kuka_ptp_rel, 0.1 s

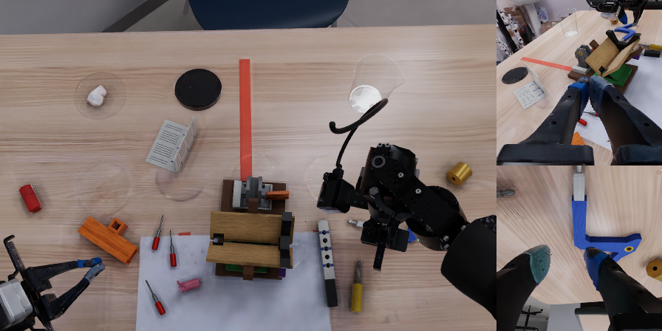R joints 50 30 -79 57 43 37 -74, 286 -218 56, -11 -26 -96, 95 -33 -3, 29. L joints 0 -57 43 58 -4 -28 -73, 229 189 163, 48 -88 -7, -87 -46 -16, 0. Camera 125 2 814, 33 -1 -94, -3 -100 0

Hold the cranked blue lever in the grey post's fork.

R: PTP_REL {A1 -1.04, A2 -0.40, A3 1.87, A4 -0.78, A5 -1.47, A6 1.12, A7 0.27}
R: GRIP(30.5)
L: PTP_REL {A1 0.04, A2 -0.09, A3 -0.14, A4 0.24, A5 -0.09, A6 0.07, A7 0.24}
L: GRIP(0.5)
